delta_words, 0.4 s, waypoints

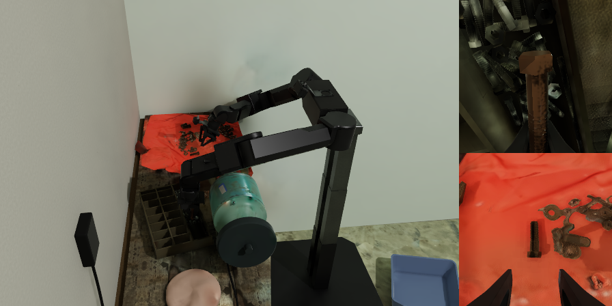R -132 1108 1714, -54 82 -17, -31 0 95, 39. L -145 1136 1230, 1 100 -3, 100 -1 6, 13. Camera 1177, 0 56 83, 100 0 0

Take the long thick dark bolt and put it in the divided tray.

R left 8 down 6 near 5 close 5 L right 1 near 3 tipnear 1 open 12
